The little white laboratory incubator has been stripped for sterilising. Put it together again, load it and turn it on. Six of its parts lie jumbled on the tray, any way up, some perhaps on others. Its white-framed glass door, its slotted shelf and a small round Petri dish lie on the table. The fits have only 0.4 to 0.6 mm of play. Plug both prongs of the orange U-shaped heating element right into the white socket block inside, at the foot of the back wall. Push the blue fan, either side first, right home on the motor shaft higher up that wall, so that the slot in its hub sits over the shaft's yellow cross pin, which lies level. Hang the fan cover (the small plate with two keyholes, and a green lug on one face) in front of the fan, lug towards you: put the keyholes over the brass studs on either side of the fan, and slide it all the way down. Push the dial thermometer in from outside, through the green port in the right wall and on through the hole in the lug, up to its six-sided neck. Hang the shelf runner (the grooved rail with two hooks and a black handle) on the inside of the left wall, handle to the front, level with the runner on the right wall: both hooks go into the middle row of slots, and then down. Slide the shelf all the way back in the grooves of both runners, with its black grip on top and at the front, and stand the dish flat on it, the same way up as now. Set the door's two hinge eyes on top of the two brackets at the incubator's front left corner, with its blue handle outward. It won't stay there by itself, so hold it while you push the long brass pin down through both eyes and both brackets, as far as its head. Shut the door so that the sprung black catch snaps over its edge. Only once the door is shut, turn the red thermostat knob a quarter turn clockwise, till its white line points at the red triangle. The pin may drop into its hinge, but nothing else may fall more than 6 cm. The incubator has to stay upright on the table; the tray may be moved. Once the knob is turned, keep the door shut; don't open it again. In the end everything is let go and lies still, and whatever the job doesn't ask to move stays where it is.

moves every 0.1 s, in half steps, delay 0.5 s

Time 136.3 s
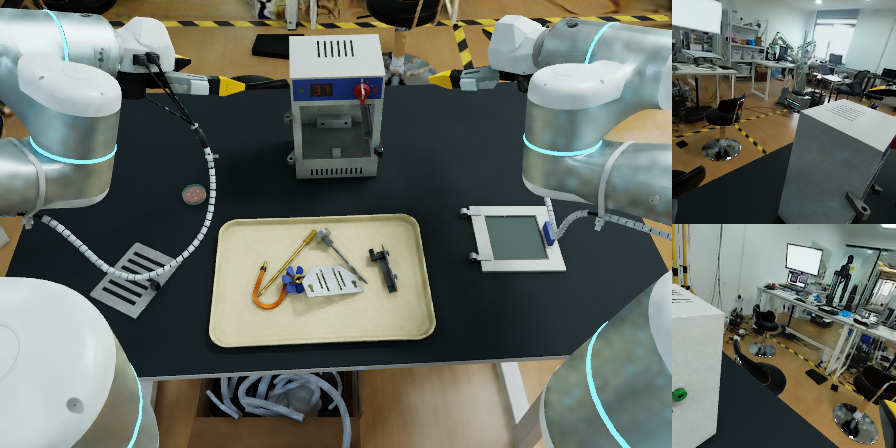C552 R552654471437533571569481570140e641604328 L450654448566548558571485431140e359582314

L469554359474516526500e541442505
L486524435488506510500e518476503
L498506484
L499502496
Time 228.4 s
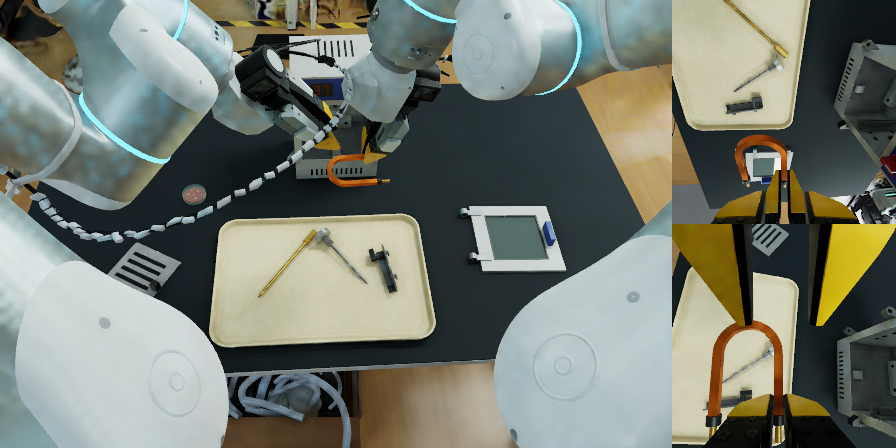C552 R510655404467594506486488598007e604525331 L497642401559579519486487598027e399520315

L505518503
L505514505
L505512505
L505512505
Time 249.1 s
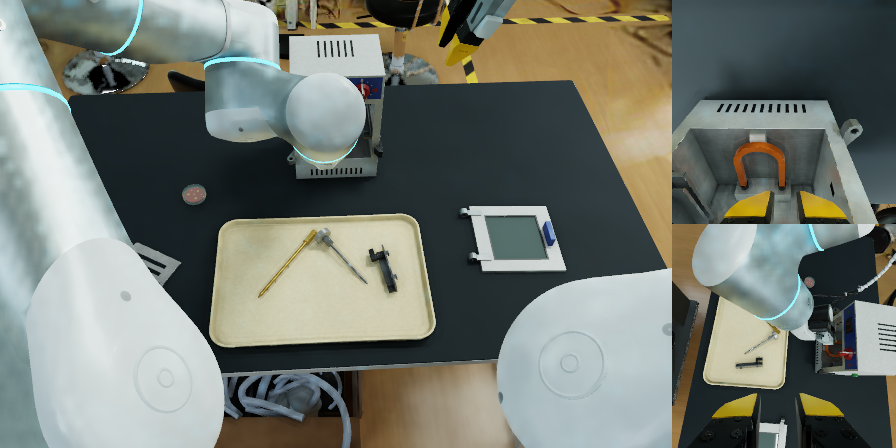C552 R532605401466594506486489598026e615518290 L490684450496577563400500494015e415550359

L505490495
L505496496
L505498496
L505498496
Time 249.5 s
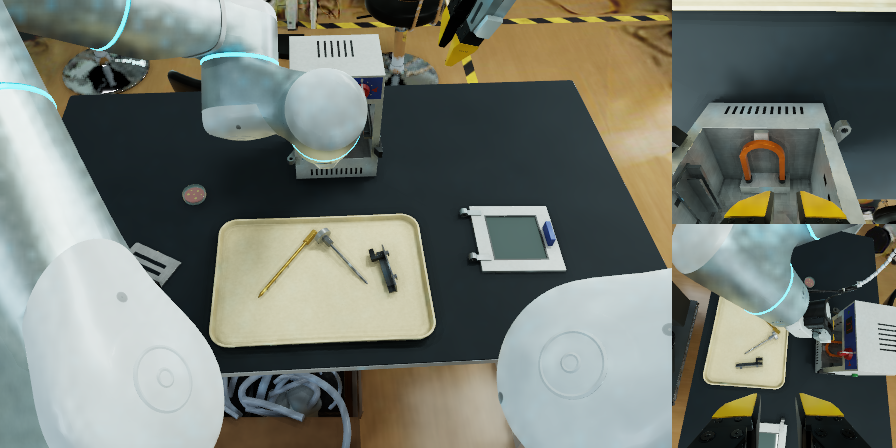C552 R532605401466594506486489598026e615518290 L491679445497578563400500494015e412547356

hold
hold
hold
hold
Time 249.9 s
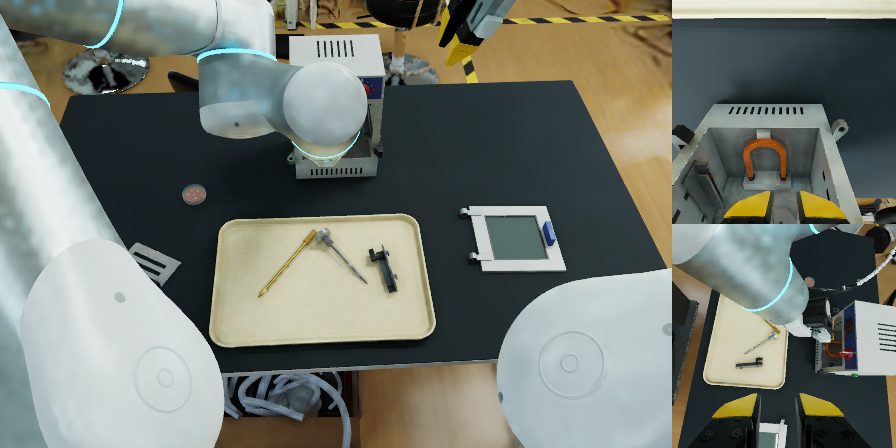C552 R532605401466594506486489598026e615518290 L491677444497578562400501494015e411546355

L499498498499500498500e498500499
L500492494496496493500e488498493
L497482488492490486500e475496484
L494468485490486478500e461494473
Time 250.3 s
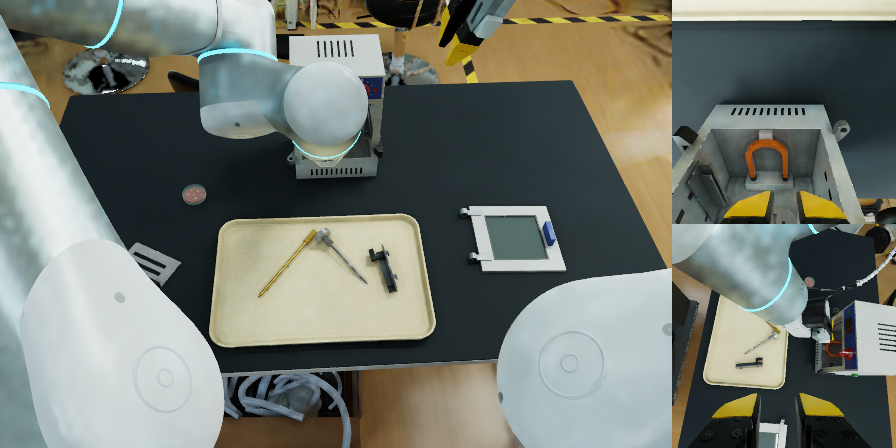C552 R532605401466594506486489598026e615518290 L492677444497578562400501495015e411546355

L489456482486482473500e448492463
L484446481484478465500e437494453
L481434484484474459500e429498445
L473426487483470455500e423502438
L467416493482468449500e417508432
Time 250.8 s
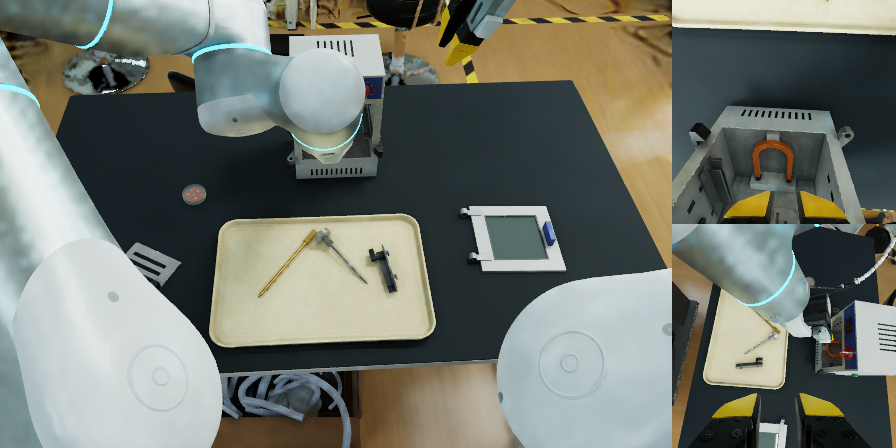C552 R532605401466594506486489598026e615518290 L493674442501581559401509490015e408546353

L458410499483464445500e415516424
L442410508482460443500e414524420
L429412513483460440500e415532418
L414416520485460440500e418538415
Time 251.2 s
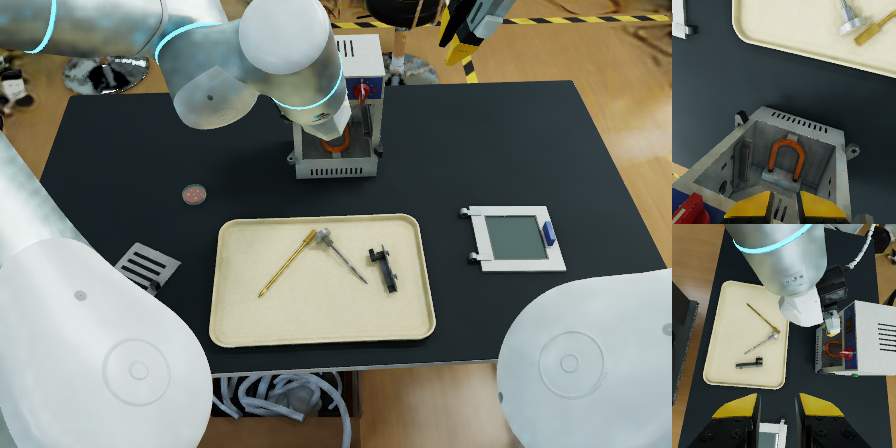C552 R532605401466594506486489598026e615518290 L494665438513585551407529476015e398545346

L398430520484458442500e424544413
L387444519484458444500e431548415
L383456520485458446500e440550419
L380476515484460450500e448550425
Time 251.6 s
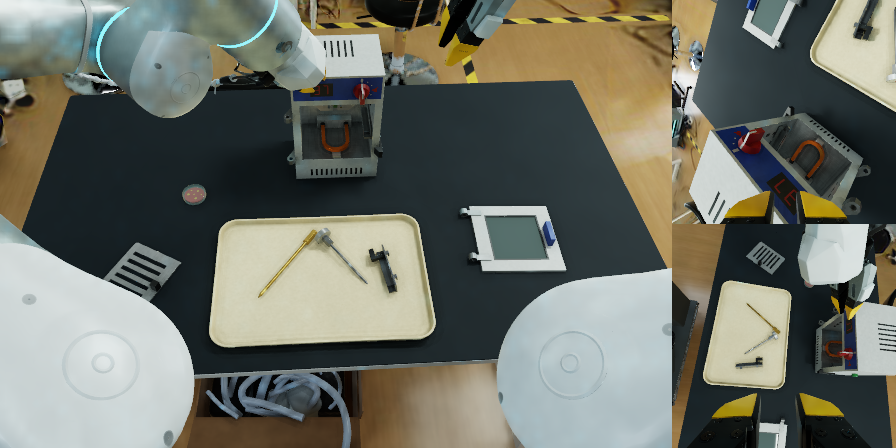C552 R532605401466594506486489598026e615518290 L489644438539580545438559448015e380550331

L387488511488464456500e456550431
L396500506490468463500e464544439
L415510499490474472500e473536449
L435512497492482479500e481528462
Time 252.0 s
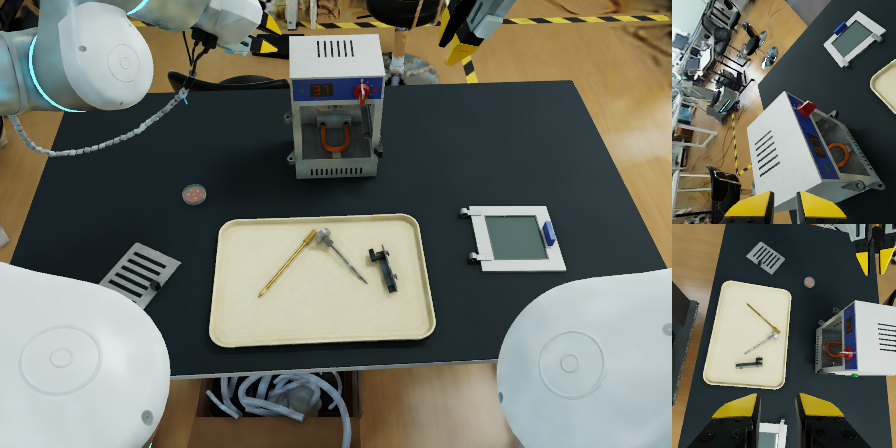C552 R532605401466594506486489598026e615518290 L471629443556565551484569430015e367558316

L458510497494488487500e489516476
L481506499496494495500e495506489
L496502499
hold
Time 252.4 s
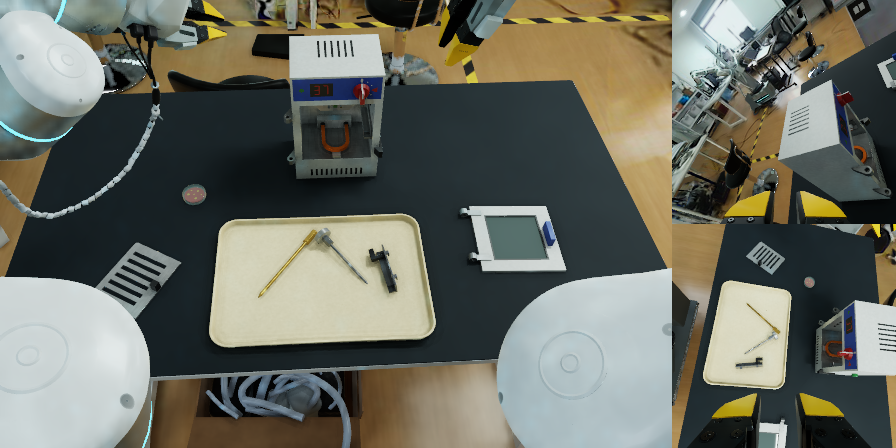C552 R532605401466594506486489598026e615518290 L451625446561552560521562425015e359567305

hold
hold
R501506502500496500500e504504505
R506522507499490498500e512514522
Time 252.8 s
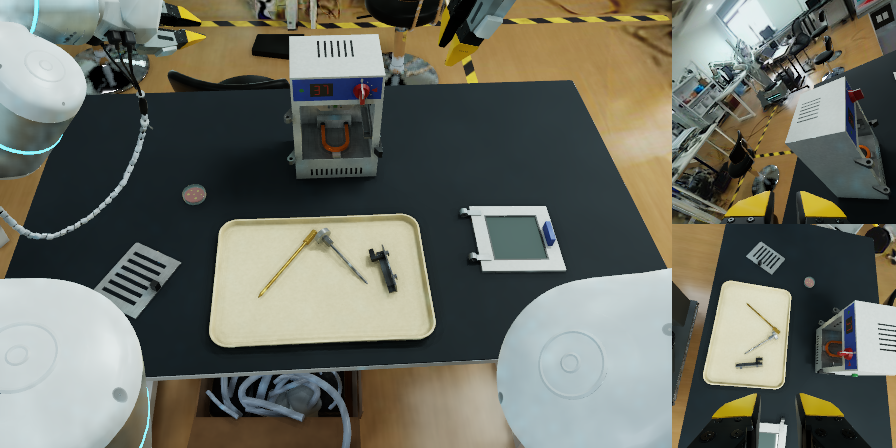C552 R532605401466594506486489598026e616518290 L444627446561549562531558424015e357571300

R511548511495480497500e525528545
R511576516493468498500e536544571
R510598520491460496500e542562590
R503620518491452496500e544580606
R493636519491442496500e539594620
R480652512489436497500e530610629
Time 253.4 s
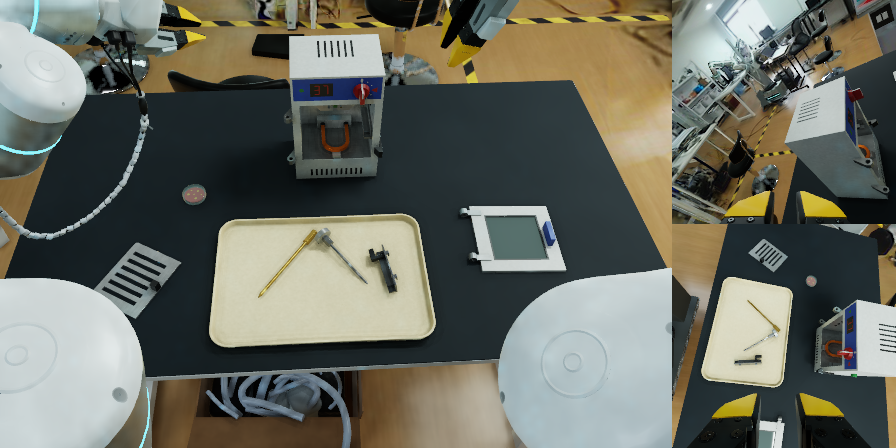C552 R534608402467594505481488597026e618521293 L444627446561549562531558424015e357571300

R463660508489430499500e515622637
R447664502489424499500e497628638
R431662496491420498500e478632637
R413652495494418500500e457630630
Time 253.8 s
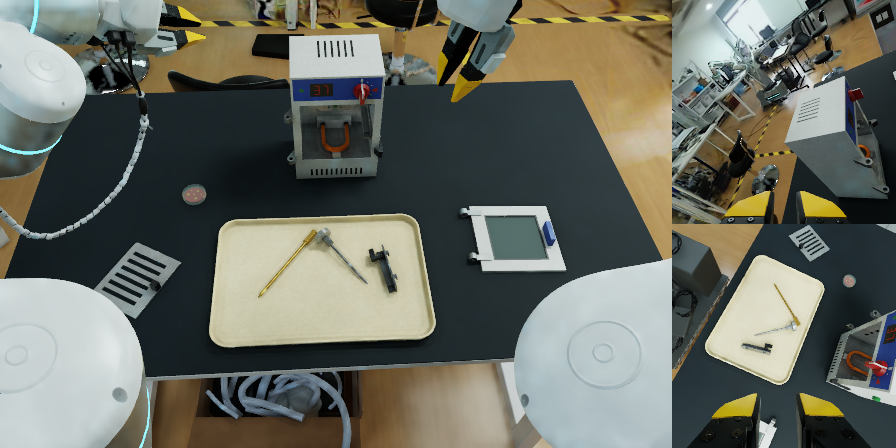C552 R537627406471595491451493587026e625534310 L444627446560549562531558424015e357571300

R402638492496418499500e439624623
R396620493498420499500e421612613
R391600495499422498500e408598602
R392578501501428496500e400582590
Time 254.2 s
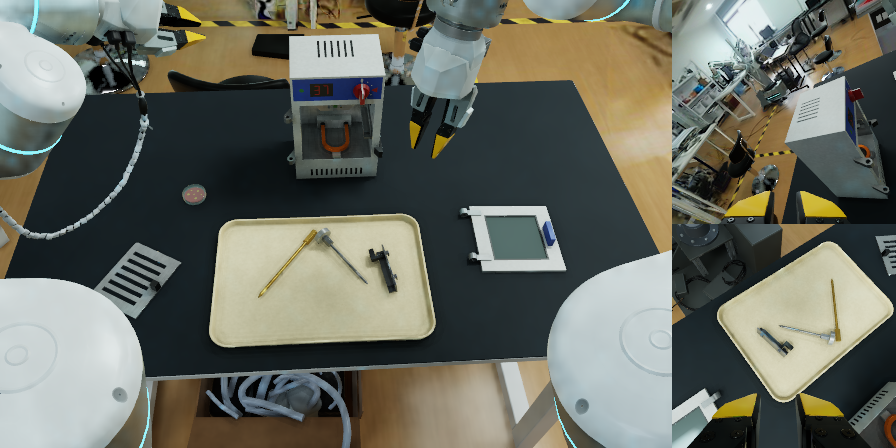C552 R531659408483595473413499550026e628557334 L444627446560549562531558424016e357571300

R395556504503434495500e399566576
R401538511503442497500e403550562
R414524511505452495500e414534549
R433512512505462495500e427522537
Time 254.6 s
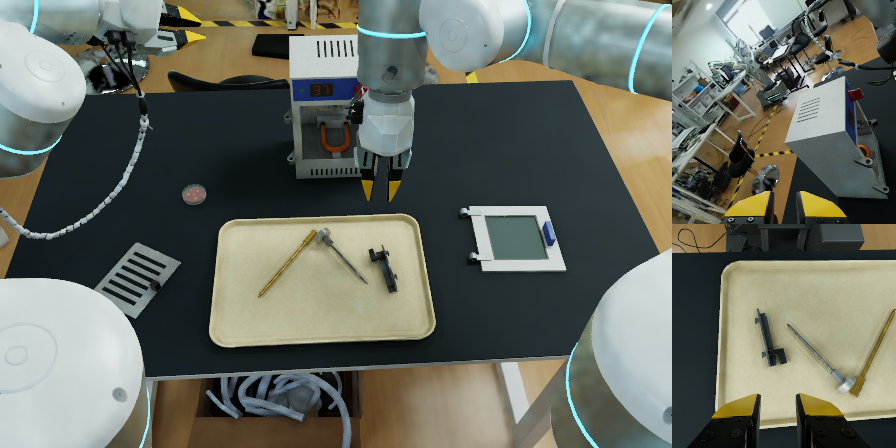C552 R514686407503594467400500493026e617581356 L444627446560549562531558424016e357571300

R446504509503470497500e445512526
R467500507501484498500e466506513
R487500504501494498500e483502507
R494500502
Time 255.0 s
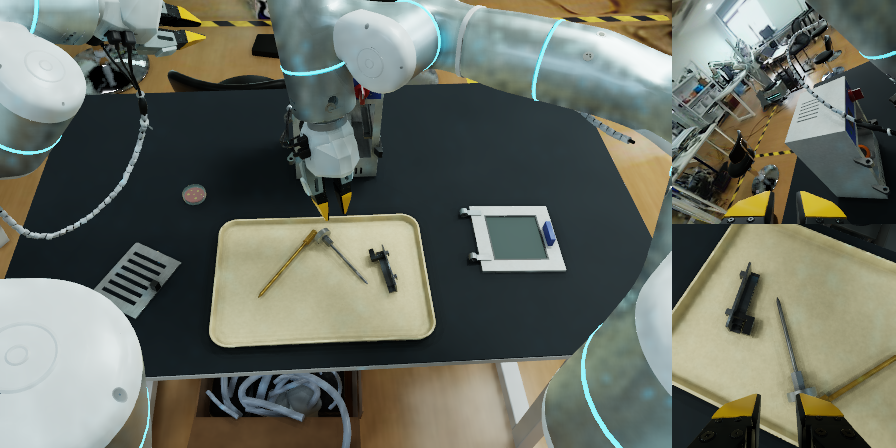C552 R496697408519595474413504450026e600593370 L444627446560549562531558424016e357571300

hold
hold
hold
hold
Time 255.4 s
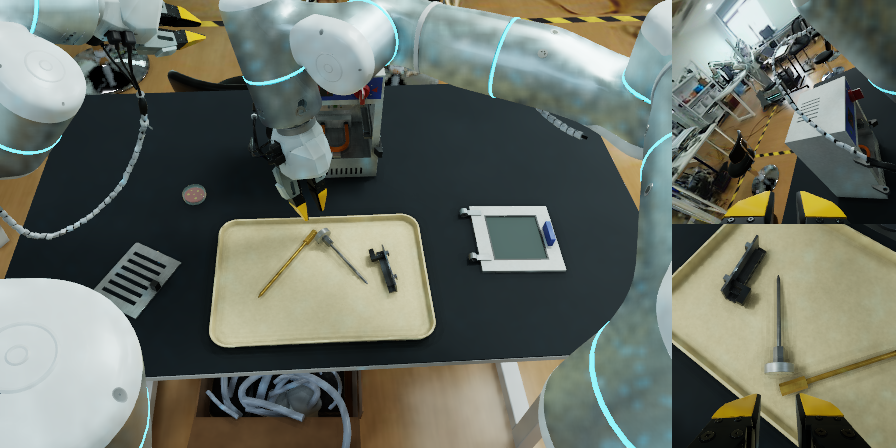C552 R488698410526594479423507436026e591596375 L444627446560549562531558424016e357571300

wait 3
R505508495500500500521
R509514489500500500521
R513516486499500498511
R516518491
R517518493
R517518493
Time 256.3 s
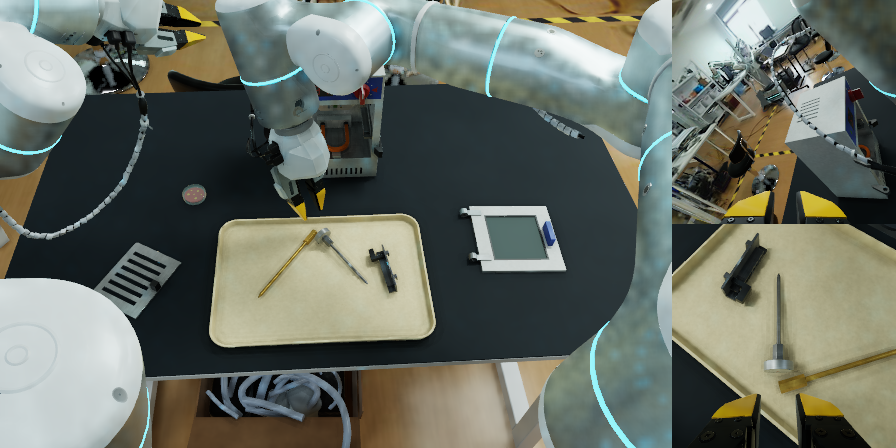C552 R488698410526594480424507436026e590596375 L444627446560549562531558424016e357571300

R515516496
R512514497
R512514499
R512514499
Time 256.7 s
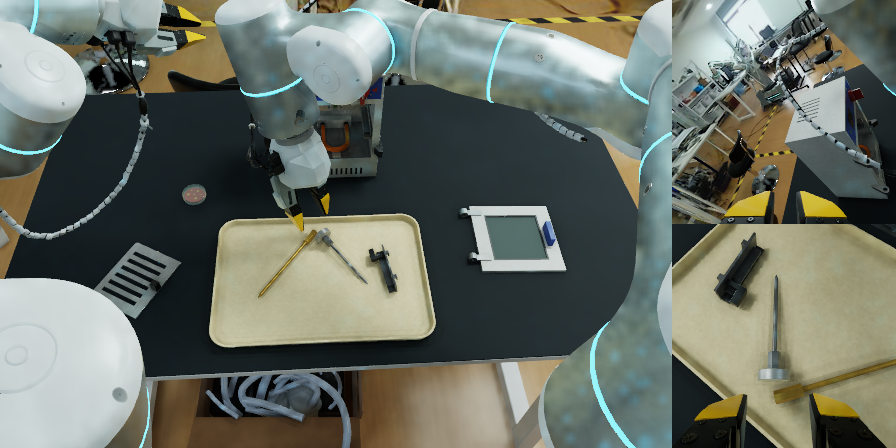C552 R489701408527594480425508435046e590597375 L444627446560549562531558424016e357571300

R510512499
R510510499
R508510500
R508508500
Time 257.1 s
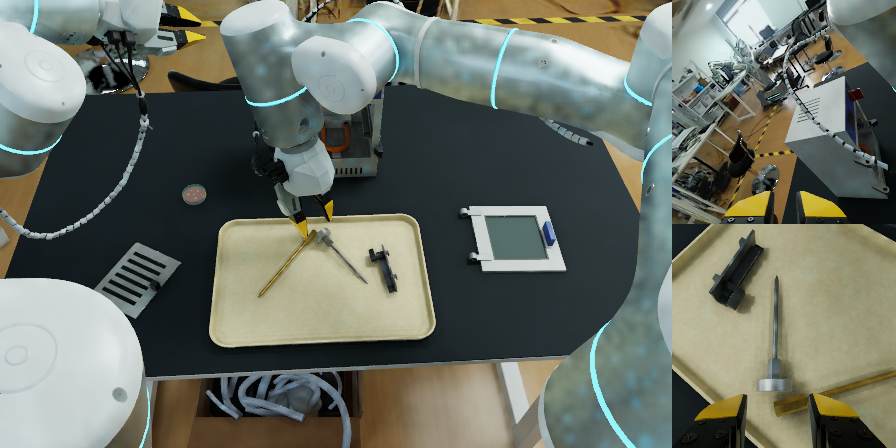C552 R490703406527594480425508435046e592597374 L444627446560549562531558424016e357571300

R508508500
R508508500
R508510500
R509508502
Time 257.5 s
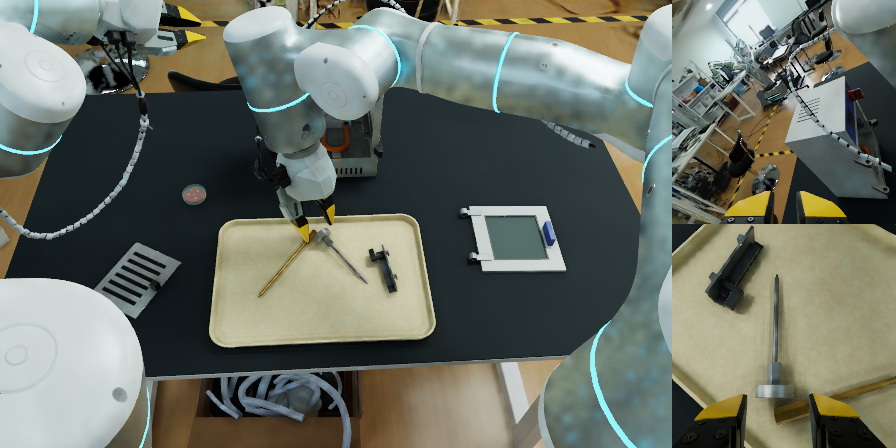C552 R491705406527594480425508435046e592597374 L444627446560549562531558424016e357571300

R509508502
R507508502
R509510502
R509508502
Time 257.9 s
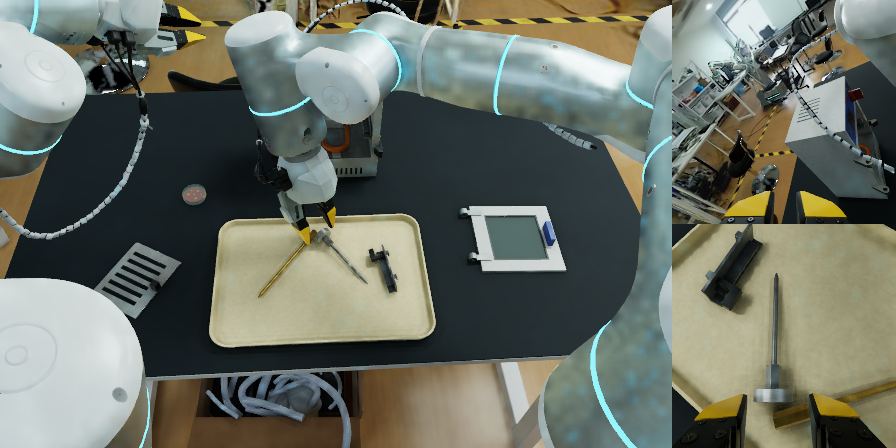C552 R491707405527594480425508435046e592597374 L444627446560549562531558424016e357571300

R509506502
R507506502
R507506502
R507504502
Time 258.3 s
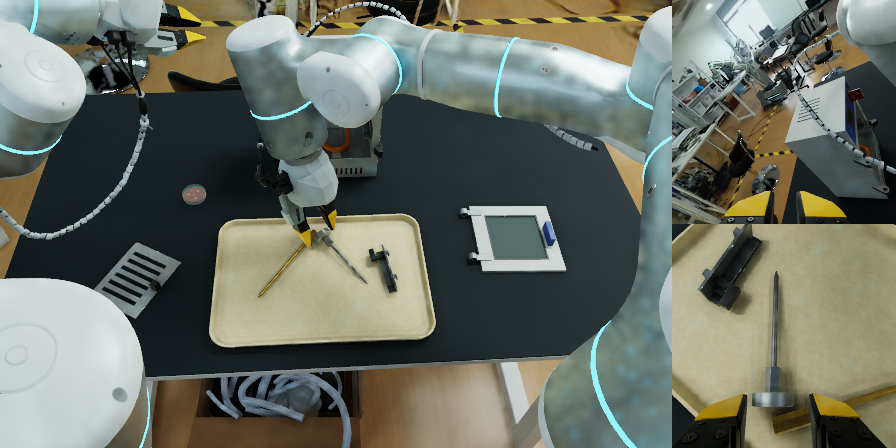C552 R492708405527594480425508435046e592598374 L444627446560549562531558424016e357571300

R505502503
R505500503
R505500503
R505500503
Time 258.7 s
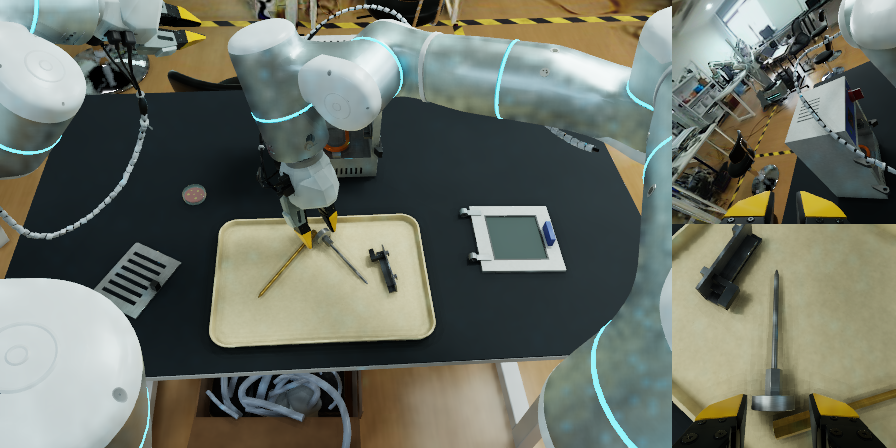C552 R492709405527594480425508435046e593598374 L444627446560549562531558424016e357571300

hold
hold
hold
hold
R500500500500500500460
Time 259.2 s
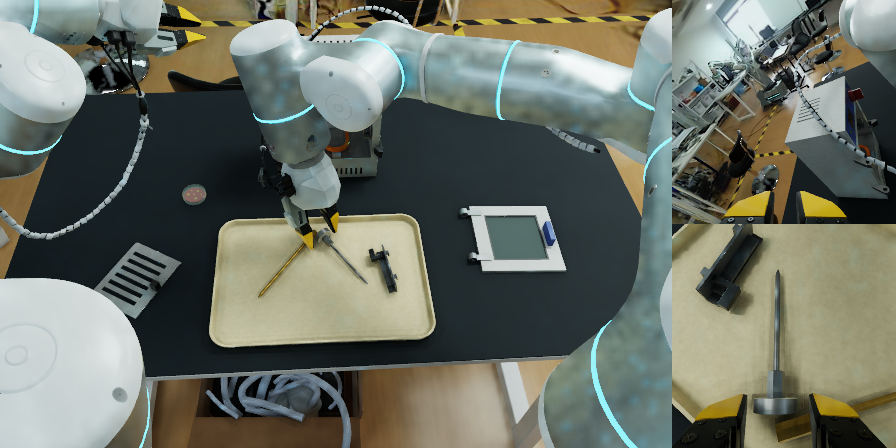C552 R493710405527594480424508435046e593598373 L444627446560549562531558424016e357571300

R500500500499500498460
R500500500499500498469
R498500499500500500469
R497500497500498500469
R497490497
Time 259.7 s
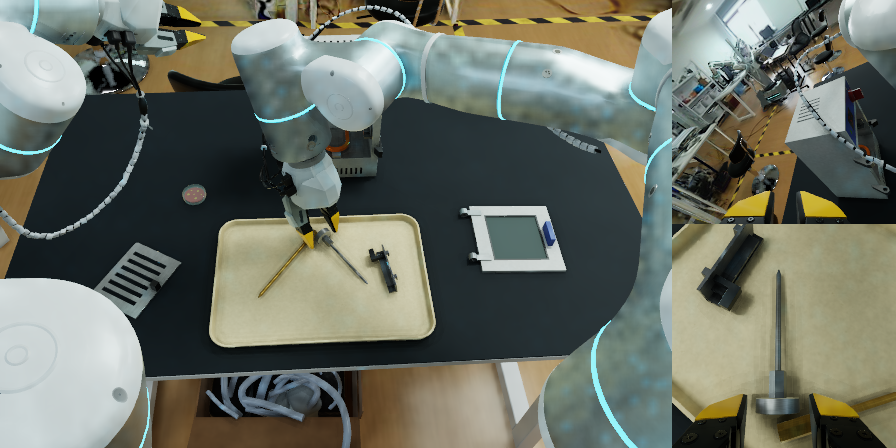C552 R493710405527594480424508436039e593598373 L444627446560549562531558424016e357571300

R499480498
R496472501
R499470502
R505470503
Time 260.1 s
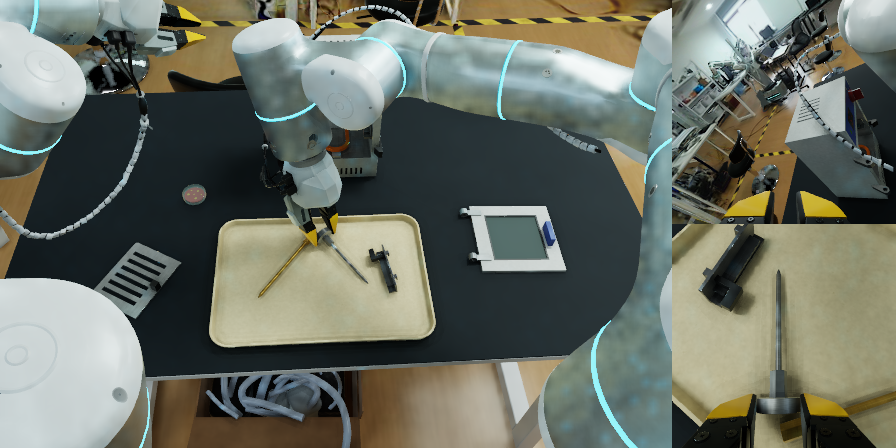C552 R493710405527594480423508436032e593598373 L444627446560549562531558424016e357571300

R505472503
R503472503
R505472503
R505470505
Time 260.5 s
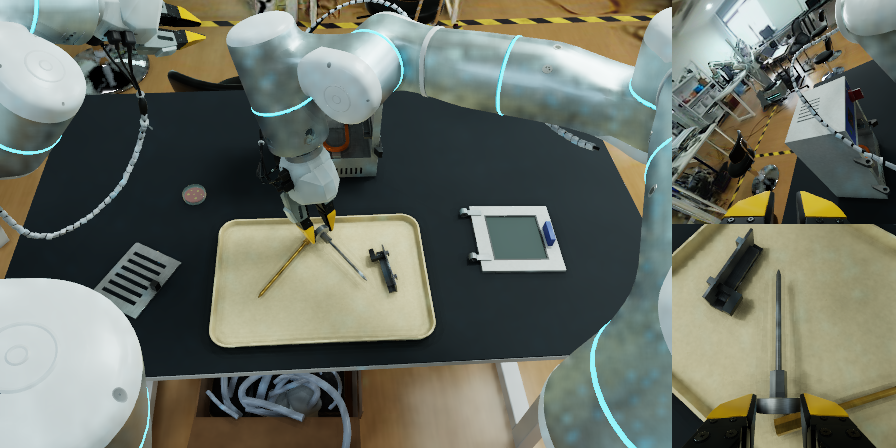C552 R492706404527594480424508435032e593597373 L444627446560549562531558424016e357571300

R505474505
R503486503
R505496503
R507500502
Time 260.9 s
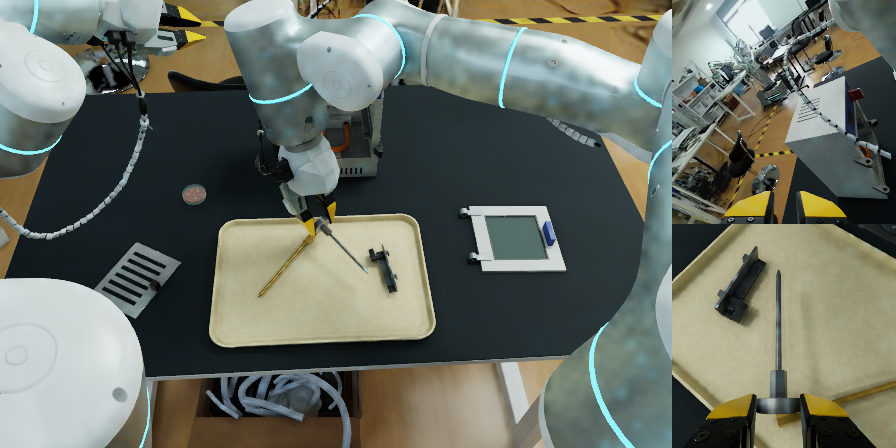C552 R492700404527594480424508435032e594597373 L444627446560549562531558424016e357571300

R507500502
R505502503
R507502502
R504502501
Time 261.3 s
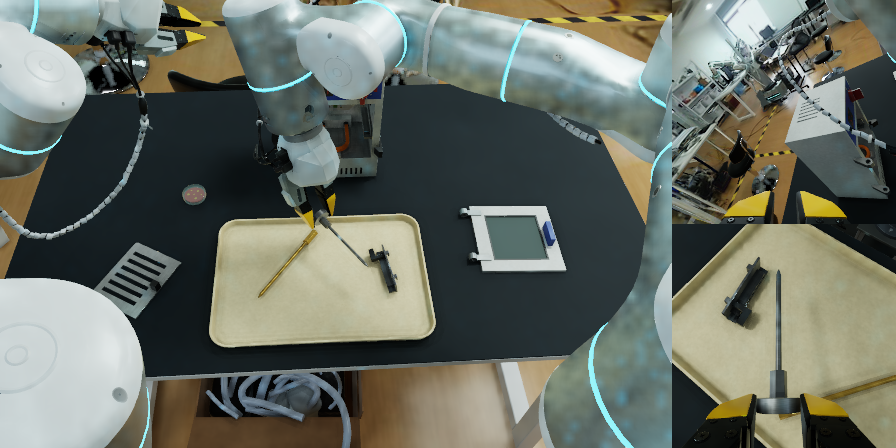C552 R492696405527594480424508435032e595597373 L444627446560549562531558424016e357571300

hold
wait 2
R508504500498506501490e509498495
R531510498495522504490e531492485
R561516502491544507490e562482468
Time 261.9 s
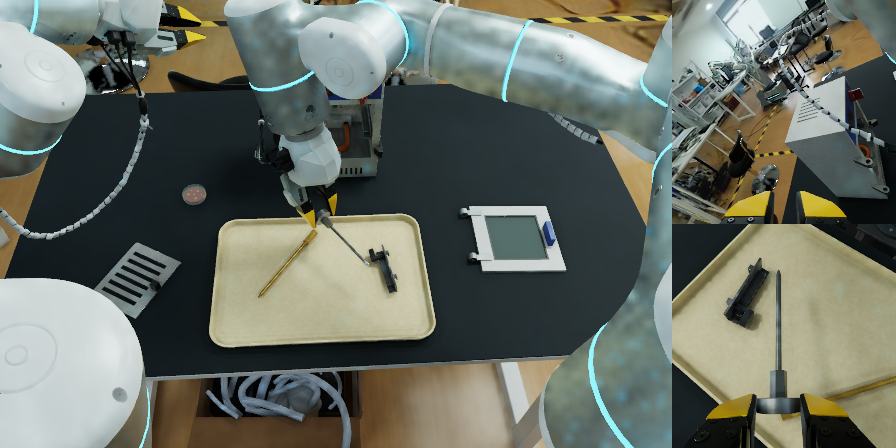C552 R493696405527594480424508435032e595597373 L444627446560549562531558424016e357571300

R597516513488566508490e587470449
R622504528488584510490e602454432
R642484550490598509490e608436416
R659462570492606508490e602422405
R668440588498606507490e588412399
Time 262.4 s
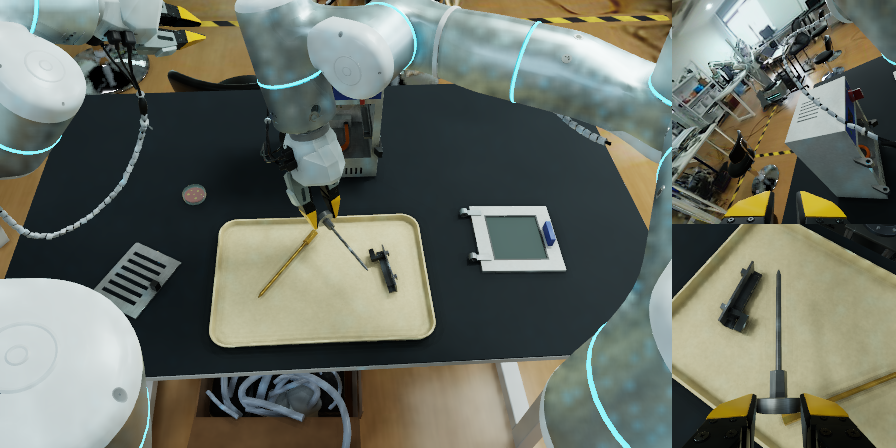C552 R495696404522594475417505444032e599595370 L444627446560549562531558424016e357571300

R669424594502602506490e572410399
R656418585504588505490e553418408
R628428566504568505490e534434426
R580452540503540503490e518460453
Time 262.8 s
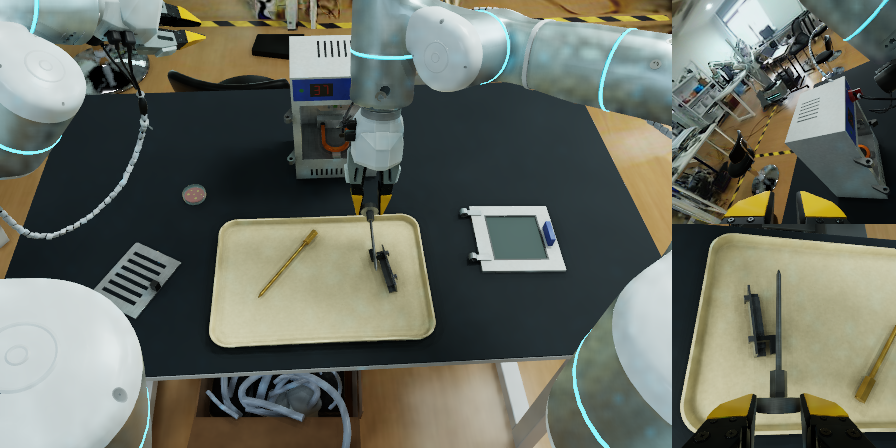C552 R517695411495592462400496503032e617585357 L444627446560549562531558424016e357571300

R533480514502516499490e507484479
R502496499
R493500498
hold
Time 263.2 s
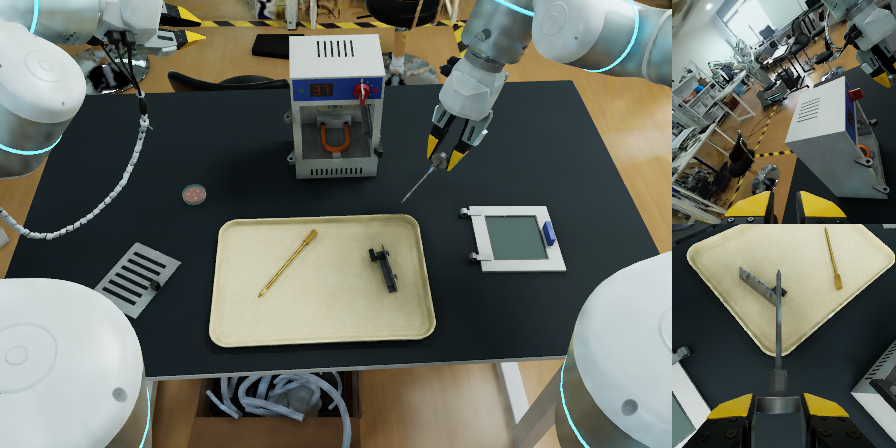C552 R545682428470592473421492561032e629570341 L444627446560549562531558424016e357571300

hold
hold
R496500516501508502490e495500505
R496502553501528504490e483498521
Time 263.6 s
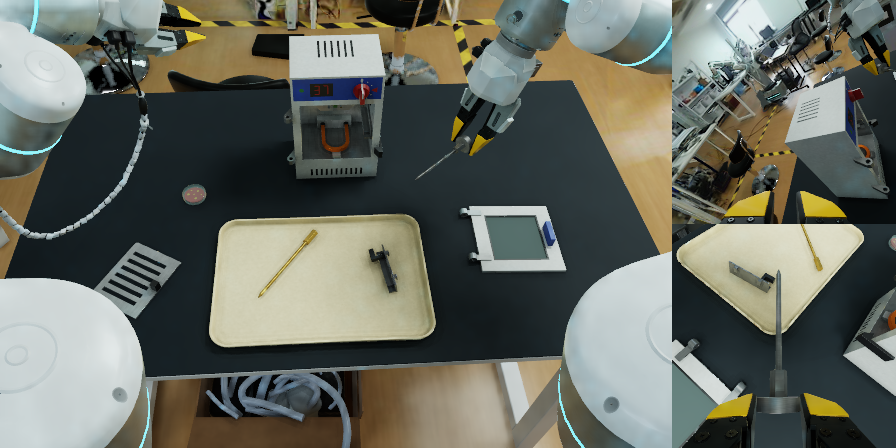C552 R555676432465592481434490574032e632565335 L444627446560549562531558424016e357571300

R497508594501552504490e468494542
R502514620503568503490e455492554
R511516623504570505490e450492558
R521516604503558503490e454494550
R518514566500538500490e468498534
R503510524500514500490e484500517
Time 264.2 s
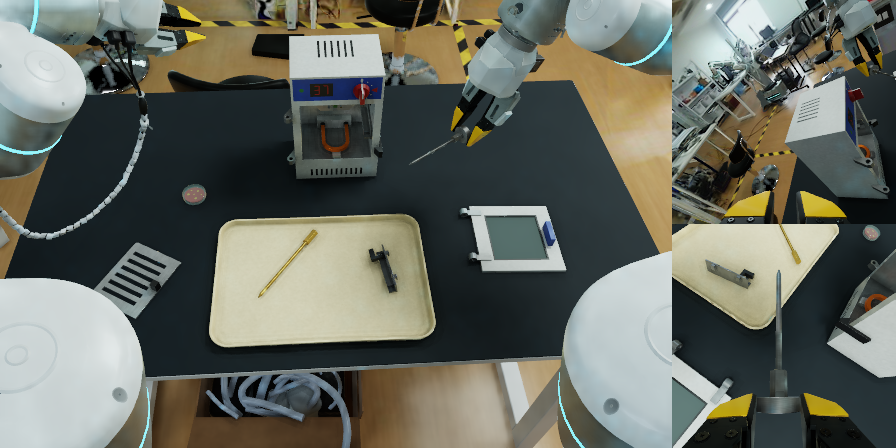C552 R555675438461591485442488580032e631565336 L444627446560549562531558424016e357571300

R495508504
R495506497
R495506497
R495504497
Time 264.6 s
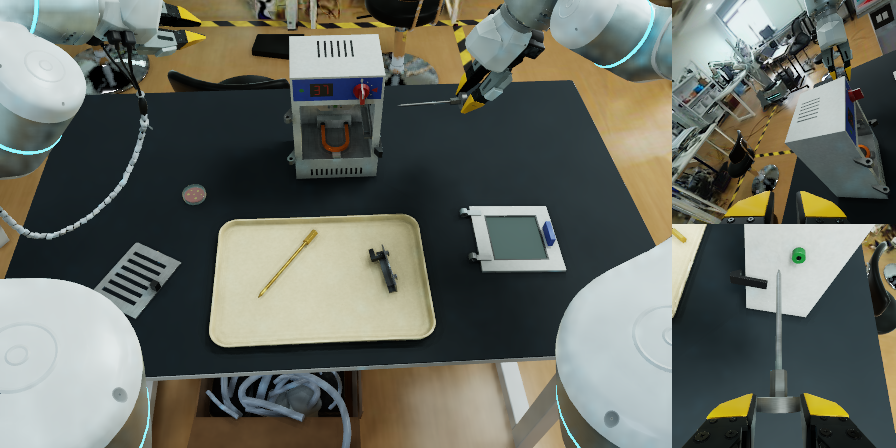C552 R559676463456589510490484598032e622563346 L444627446560549562531558424016e357571300

R496504499
hold
hold
hold
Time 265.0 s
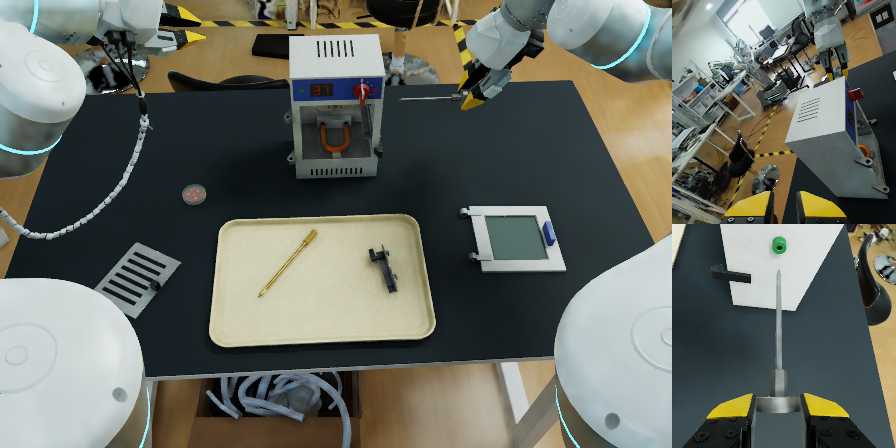C552 R559676466457589512494484598032e621563347 L444627446560549562531558424016e357571300

hold
R488500501e497500503
R465498501502502501490e492500508
R456498500e490500509
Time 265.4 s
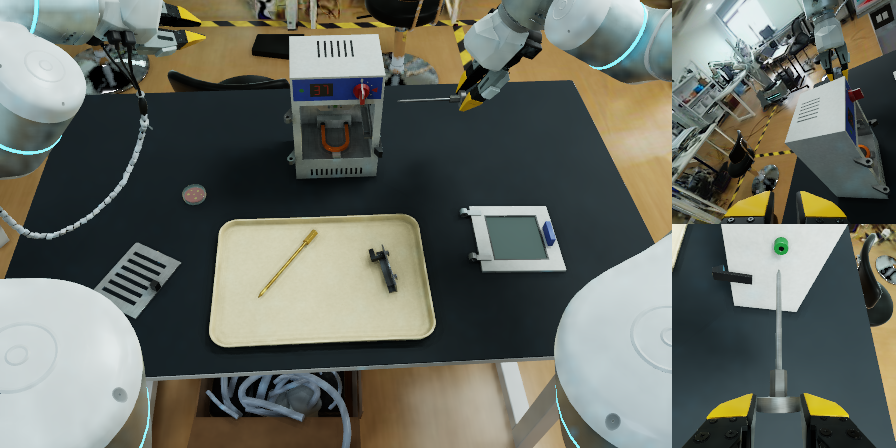C552 R559677465457589512494484599032e620563348 L444627446560549562531558424016e357571300

R467500495e493500506
R489500499
hold
hold
hold
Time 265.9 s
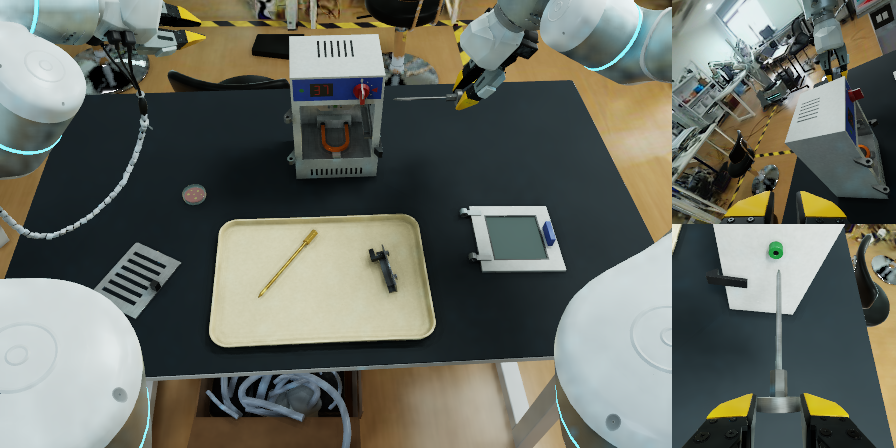C552 R556677466456589513495483598032e620563348 L444627446560549562531558424016e357571300

hold
R498498501
R496498501
R492498500
R491500498
R491500498
R493502498
R494500500
